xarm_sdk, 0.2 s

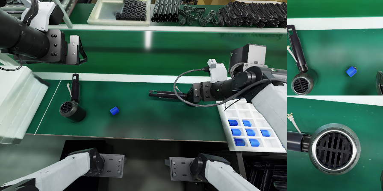R 275 -221 133, 41 5 -91, 12 -99 0, 98. L 277 239 308, 49 -1 -87, -1 -100 1, 98. Camera 38 9 549, 46 3 -89, 4 -100 -1
right.set_servo_cartesian([275.5, -221.4, 132.8, -179.7, -24.7, 6.8])
right.set_gripper_position(850)
left.set_servo_cartesian([276.6, 239.1, 307.6, 179.2, -29.5, -0.1])
left.set_gripper_position(850)

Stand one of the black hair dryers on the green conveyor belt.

right.set_servo_cartesian([276.7, -220.0, 128.5, -180.1, -24.4, 7.1])
